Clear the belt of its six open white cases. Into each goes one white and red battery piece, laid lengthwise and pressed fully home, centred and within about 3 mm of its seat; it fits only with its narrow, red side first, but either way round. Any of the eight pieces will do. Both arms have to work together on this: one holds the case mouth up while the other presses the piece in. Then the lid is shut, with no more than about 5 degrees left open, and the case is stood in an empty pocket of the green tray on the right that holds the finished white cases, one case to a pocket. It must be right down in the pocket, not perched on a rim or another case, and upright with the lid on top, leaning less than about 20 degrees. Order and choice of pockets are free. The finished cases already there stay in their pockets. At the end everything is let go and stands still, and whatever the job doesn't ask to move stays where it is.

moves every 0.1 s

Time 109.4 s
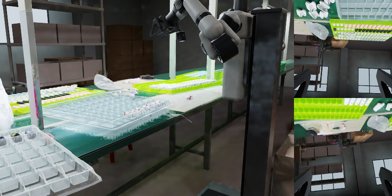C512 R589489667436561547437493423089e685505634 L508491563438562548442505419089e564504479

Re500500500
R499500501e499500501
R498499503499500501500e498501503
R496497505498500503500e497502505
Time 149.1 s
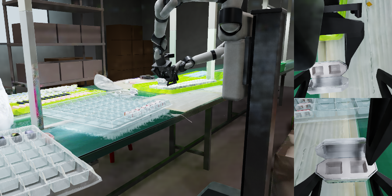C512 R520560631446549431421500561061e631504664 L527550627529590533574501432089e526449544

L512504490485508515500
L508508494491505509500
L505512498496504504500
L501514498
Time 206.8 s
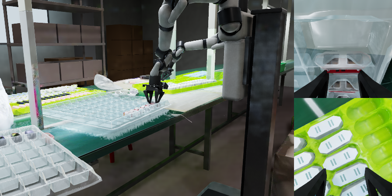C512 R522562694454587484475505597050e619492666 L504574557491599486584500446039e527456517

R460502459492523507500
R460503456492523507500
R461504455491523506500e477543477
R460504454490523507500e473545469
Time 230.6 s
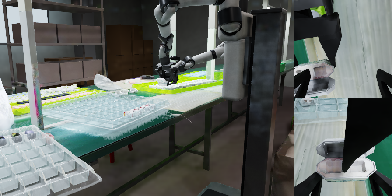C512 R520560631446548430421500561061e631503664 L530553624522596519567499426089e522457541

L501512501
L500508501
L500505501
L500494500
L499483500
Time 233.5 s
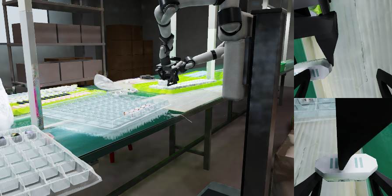C512 R521560632446548431421500561061e632503664 L530552623522596518567499426089e522456540

R512504485500502501490 L485471485
R527511474501504500490 L477471479
R539519468501505498490 L473481468499499502500
R541524473501506497490 L472489460498498503500
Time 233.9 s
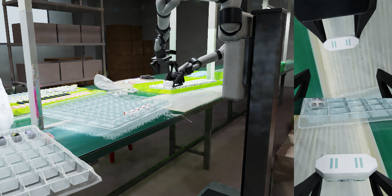C512 R527561621443546432423498564061e637502664 L523542615520596518568499426089e525449531

R535522477501505498490 L477503451495496504460
R533522477501504499490 L478511448494495506460
R522526487501503499490 L479517447492495508466
R513528495 L478517447492494509486
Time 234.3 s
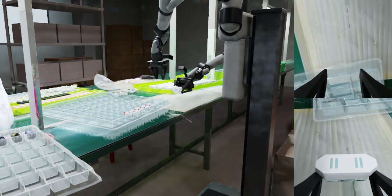C512 R540569611440546435426499567061e644503662 L514548591512599508573497432042e530446519

R505525503 L477517447493493509500
R501519501 L478517447493494508500
R499510501 L478517446492494508500
R500506502e497499501 L477517446492494509500
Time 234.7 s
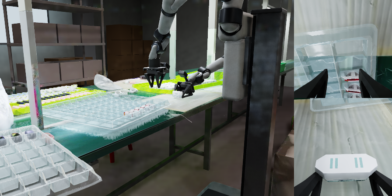C512 R540574611440547435427499568061e644507661 L507555569502600497579497438041e534445512

R501504503501500500522 L477517448493494509500e505506484
R501504503502500499522 L478518450493494508500e503508486
R500502503501501499521 L484520460494494506500
R500502504501501500505 L490521469495496504500
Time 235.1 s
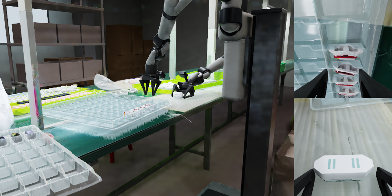C512 R540575611440547435427499568081e643506661 L500562552492599488583500445041e535448508

R502504503 L495520484497499502500
R502503501 L497519493
R501502501 L499513498
L499506501
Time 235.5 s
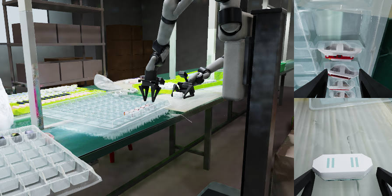C512 R540575611439547436427499568081e643506661 L499567548492599486584499446041e533450509

L498501502
L497501502
L498501502
L498501502
L499501502
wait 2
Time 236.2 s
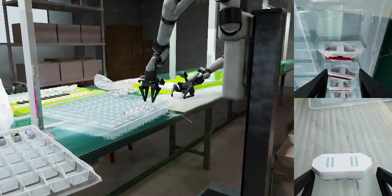C512 R540575612439547436427499568081e643505661 L499567548491599486584499446041e533451509

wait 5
R500498500508500492500 L499502501500499500507
R500497499515500485500 L498504501500499500507
R501495498519499483500 L498505501500498500505
R497491497518498484500 L500505501
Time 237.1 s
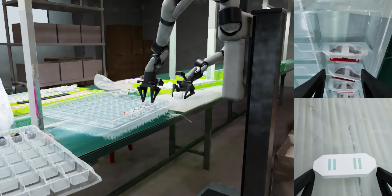C512 R541576612449567446427500569081e640501663 L498568549491599486584500446047e532451510

R497491497518499483500 L500506501
R496489496518499484500 L501508500
R496488493517498485500 L501506498500499500507
R495488492517498485500 L502504498500499499507
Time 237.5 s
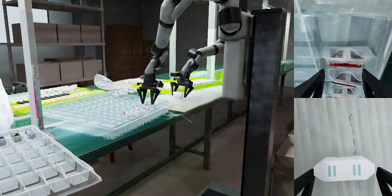C512 R542574612472591470427500569081e625498664 L497571549490599486585501447051e531453511

R495491493510498491500 L501504499
R496495493502498498500 L501506499
R501500499500499499495 L502507500
R502501500500500499495 L502507501
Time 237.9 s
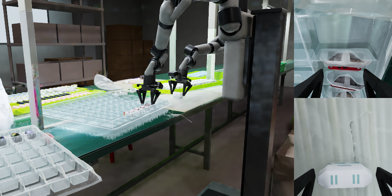C512 R540572611476594475426499567078e618498662 L497573549491599486585500447053e530454512

R501500500500500499492 L501505500
R501500499499500500492 L501502500
R501500499499500500492 L501502500500500500495
R501500499500500500492 L501501500500500500495
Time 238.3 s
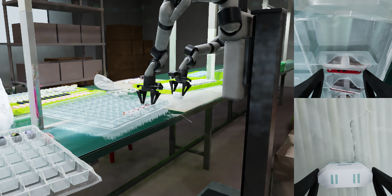C512 R540572611476594475426499567067e618498662 L497574549491599486585500447051e529455512

R501500499500500500492 L501500499500500500495
R500500500500500500492
R500500500500500500495
R500500500500500500495
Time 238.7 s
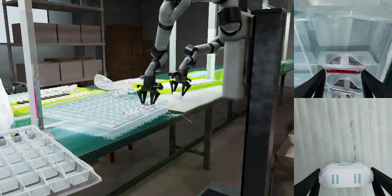C512 R540572611476594475426499567065e618498662 L497574549491599486585500447048e529455512

R500500500500500500506 L503500503
L505500506
L507500507
L509501509
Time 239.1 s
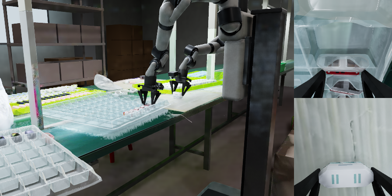C512 R540572611476594475426499567065e618498662 L498574550490598485585501448048e529455512

R500490500 L505501506
R500480500 L503501504
R499467503 L503500503
R498461508 L503500503
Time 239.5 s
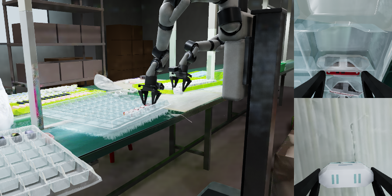C512 R541566610477594474426500567065e618496663 L499574551490598485585501448048e529455513

R501471525 L502500503500500499507
R502482541501501500500 L502500504500500499507
R503493561501503500500 L502500503500500499505
R502496572502503501500
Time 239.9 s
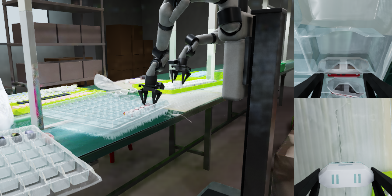C512 R542557625477593473426501568065e626483667 L499574552490599486585501447053e529455513

R505500576503503500500e526468503 L499501496
R505499573502503500500 L497501494
R504497571502503500500 L496500493
R505499571502503500500 L496500493
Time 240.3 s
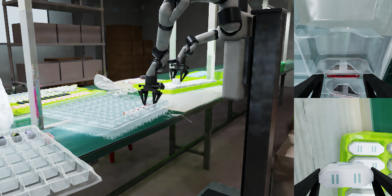C512 R543557650476594474429501570065e634475667 L499574552491599486585500447053e529455513

R504499571 L494500491
R505499570501502500500 L493500491
R505500568 L495500493
R506502566500502500500 L497500495
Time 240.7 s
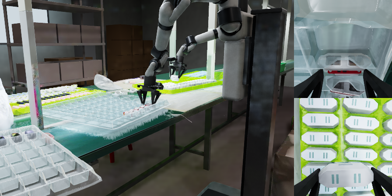C512 R544556682475594477431499572065e635474668 L498574551491599486585500447053e529455512

R506504565500502499500 L498500495500500500495
R504503562500502499500 L498500495500500501495
R502504557 L499500496499500501492
R501506553 L499500499500500500492
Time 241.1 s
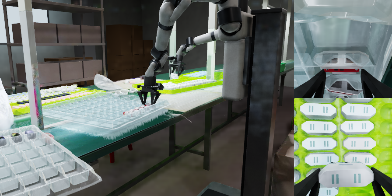C512 R547555709474594478433499575065e629478669 L498574549492599486585500447045e529455512

R500513535499500500500 L499500501500501500492
R498519518 L499499501500500500492
R497516502 L500500501500500500492
R496508497 L500500500500500500492
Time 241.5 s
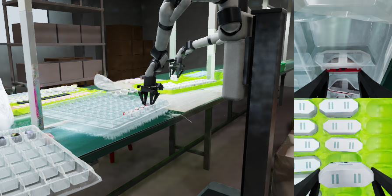C512 R547560717474594478434500575065e622484668 L498574549491599486585500447039e529455512

R498501497 L500500500500500500495
R498500499 L500500500500500500495
L500500500500500500506
hold
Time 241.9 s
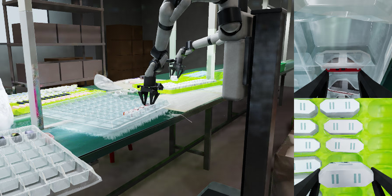C512 R547561717474594477434500575065e622484668 L498574549491599486585500447039e529455512

R498500498
hold
hold
R499504500500501500490 L500497500500500500490
R497508499 L500494500
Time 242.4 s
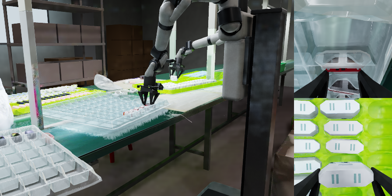C512 R546561717474594477433500575064e622484668 L497574549491599486585500447039e530454512

R496510499 L500482500
R499514499 L500472499
R501510500 L504470511500505501490
R500505500 L508474523501510501490
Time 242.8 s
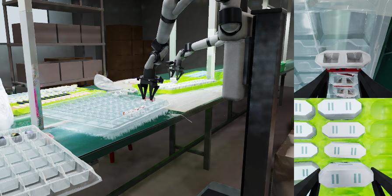C512 R546564716475594477434500575064e620486668 L498564551490598486583500445039e533450510

L520487540501517500490
L525495552500522500490
L530500560500525499490
L529500559499525500490
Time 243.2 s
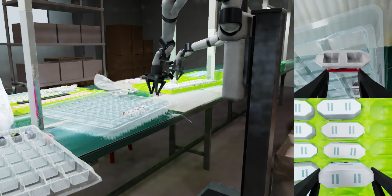C512 R545564716475594477434500575064e620486668 L506562567487599489567500426039e531448517

L526500556500523500490
L527500557501523500490e488508533
L520507544500518500490
L519516531500513499490
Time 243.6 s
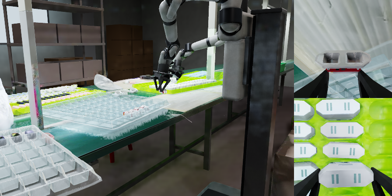C512 R545564716474594477434500575064e620486668 L515563589483598494541501409039e526451530

L513525514499507498490
L505528506
L503524502
L504518502
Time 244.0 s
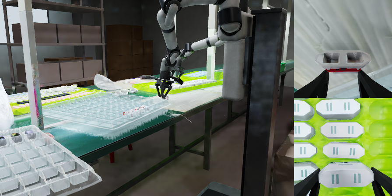C512 R545564716474594477434500575064e620486668 L517572591485599493538500407039e523458535

L501509502
L500503501
L500500502501500501538
L500500502501500501538
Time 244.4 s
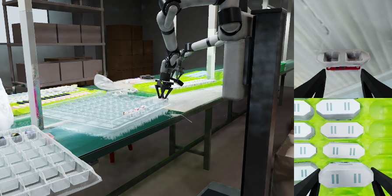C512 R545564716474594477434500575064e620486668 L517574591485599493538500407056e522459536

L500500502501500500529
L500501501501500500510
L501501501
hold
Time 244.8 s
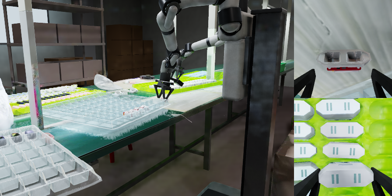C512 R545564716474594477434500575064e620486668 L517574591484599494538500407075e522459536

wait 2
L505494502
L510488504
L514485505
L511483505
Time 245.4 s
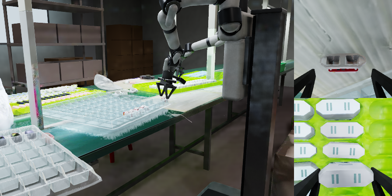C512 R545564716474594477434500575064e620486668 L521571593484599495537501407075e523458536

L506489503
L501494503
L499497501
L499497501
L499497501
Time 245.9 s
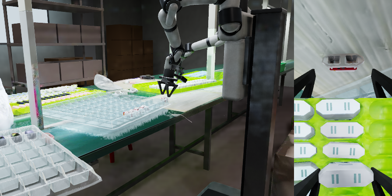C512 R545564716474594477434500575064e620486668 L522569593484599494537501407075e523457536

L499497501
L499498501
hold
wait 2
R501503500 L500503500496500509500
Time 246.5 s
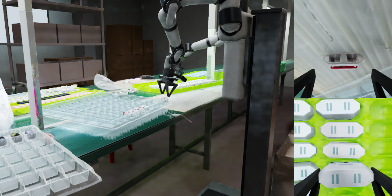C512 R545564716474594477434500575064e620486668 L521568593482598493539501408075e523457539

R502507500 L501507500492499519500
R502510500 L508512501490501522500
R501510500 L511514502490501520500
R499509500 L509515500492501516500
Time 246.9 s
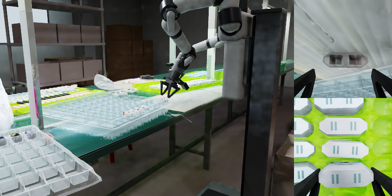C512 R546568717474594478434500575064e619488667 L521571594455587481541501409075e524464556

R498509500 L505513501494501512500
R499510499 L505514499496501506500
R499510499 L502514499
R499506499 L501510497
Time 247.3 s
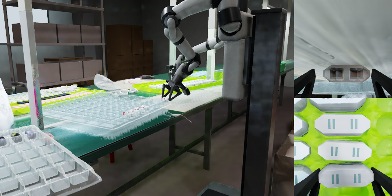C512 R546571717474594478434500575064e618490667 L522575595448582477541500409075e526470564

R498502499 L500505496
R499501498500500500514 L500502498500501500460
R499501499500500500508 L500502498500501500460
R499500499500500500505 L500502498500501500460
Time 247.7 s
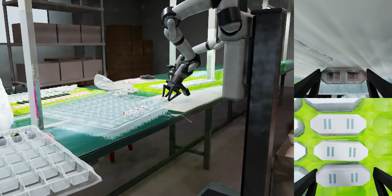C512 R545571718473594479435498576072e617490667 L522575594448582477541500409060e525471564

R501501497 L499503498500501500460
R501501497 L500502498500500500460
R501501498 L501502498500500499460
R501495498 L501502499
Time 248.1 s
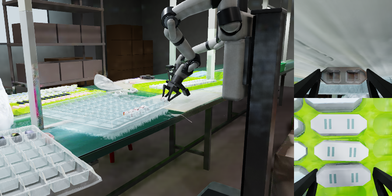C512 R546571718473594479435498576071e618490667 L522575594447582477540501409060e525471564

R501488498 L501502499
R500483497 L501492499
R500479498 L501483499
R500484505 L499472500501500499490
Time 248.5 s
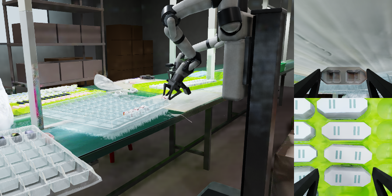C512 R546568715475594476433501574070e619488667 L523573594448582478539500408060e525469563

R501490506 L496465500502498498490
R501497504501501500472 L494470501507495491490
R500498502500501500472 L491477501512493485490
R499502502500501501483 L486483495514491483490
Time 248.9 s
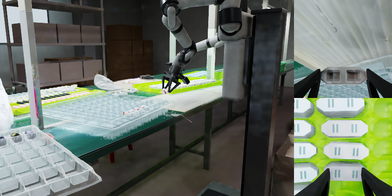C512 R546567716475594477434501575040e620487667 L522563594463592485544504410060e524458548

R499506502 L487484494514491482490e501480440
R500511502 L488484497515491482490e506483444
R499514500 L488483499515491482490
R498511499 L488484499515491482490
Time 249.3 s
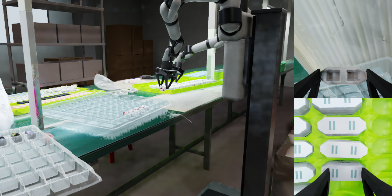C512 R546568717474594477434500575041e619488667 L519558594489599502554508417060e526452527

R499508498 L489485497515491481490
R500495498 L489487496515491481490
R500482498 L487487496514491481490
R488481492499508502510 L489487496514491481490
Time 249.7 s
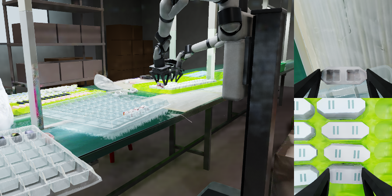C512 R546567715474594476434501575042e620488667 L517553594511597521564509424060e529452514

R478483492498516506510 L490487496514491481490
R469490486497520508506 L491487495514492480490
R468498483496522508500 L490487496514493480490
R468500483496524508500 L490487496514492481490
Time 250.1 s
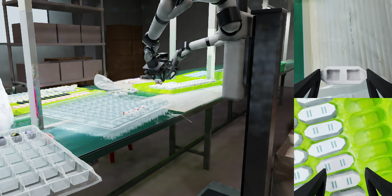C512 R534562711460590481456499590050e621486668 L514548593533584543574505433060e531454507

R467502481495524508500 L491487497514492481490
R466503479495523508500 L494491497508496488490
R463501478495522509500 L496496498503499496490
R464501478495523509500 L499496501
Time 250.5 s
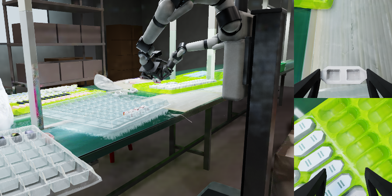C512 R520562703444582494493502600050e619494666 L511546591543572554579499439060e531457505

R466503478495523509500 L499495503
R466503476494523509500 L499495503
R465504476494523508500 L498495503
R465504476494523508500e478532481 L499496502
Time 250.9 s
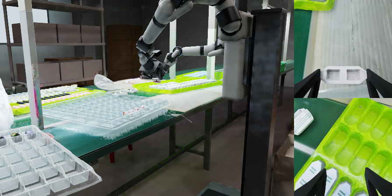C512 R507562696435575510526510596050e613506661 L511546592543572555579500438060e531457505

R464503474493522509500e476532477 L500498501
R464502476494523509500
R465501478494524509500
R464502475493523509500
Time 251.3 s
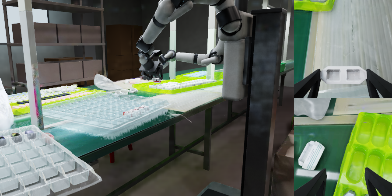C512 R495560691432568526550518585050e604519650 L511545592543572555579500438060e531457505

R465507470491524509500e439540403
R462509462490523509500e440510410
R461502467491523511500
R470506477494518508500
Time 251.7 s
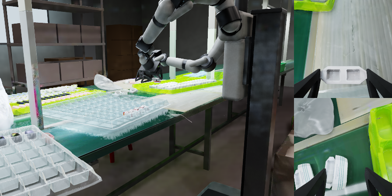C512 R480561681435562544573534560050e581527616 L511545592543572555579500438060e531457505

R480513484496512505500
R493514493497506501500
R500509497
R502502500
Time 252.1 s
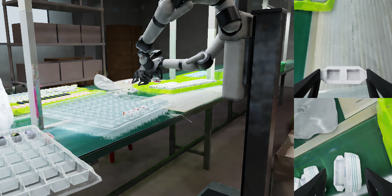C512 R477565678436562546576538553050e576523611 L511545592543572555579500438060e531457505

hold
hold
R502500501
hold
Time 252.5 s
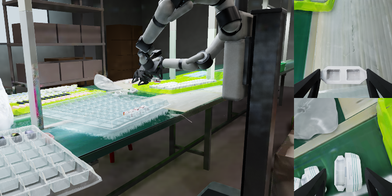C512 R477565678437562546576538553050e576523611 L511545592543572555579500438060e531457505

hold
hold
hold
R499511501500494500500
R498520503501488500500
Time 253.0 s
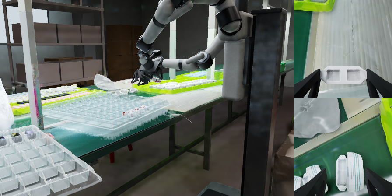C512 R476566677434561543573539556050e576523612 L511545592543572555579500438060e531457505

R500523505501489499500
R502519506501494499500
R499510504501497501500
R498507504
